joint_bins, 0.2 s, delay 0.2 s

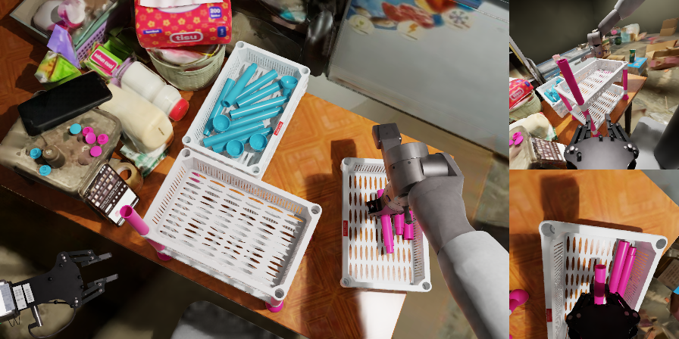R joints 84 7 -126 -47 122 59 -14, 519 -119 32, 3 -7 -100, 48 -87 8, 19. L joints -34 121 118 -126 -13 -60 18, 174 281 228, 71 -65 -25, -70 -69 -18, 28. Camera 172 17 1018, 30 14 -94, 43 -90 0

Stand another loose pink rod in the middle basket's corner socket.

129 128 128 129 127 128 129 0 128 128 128 128 128 128 128 99
